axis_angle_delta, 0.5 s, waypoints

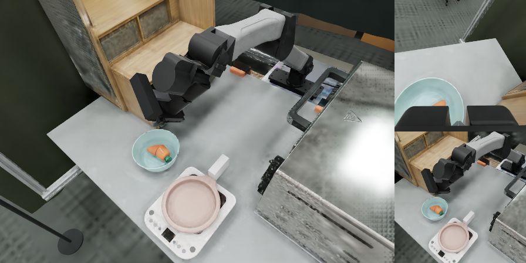R 555 -152 105, 53 -54 -65, -41 -84 36, 0. Camera 786 218 602, -44 -43 -79, -63 77 -7

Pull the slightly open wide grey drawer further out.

position: 0.3 -0.1 -4.4; rotation: 0.13 0.99 0.05 4.8
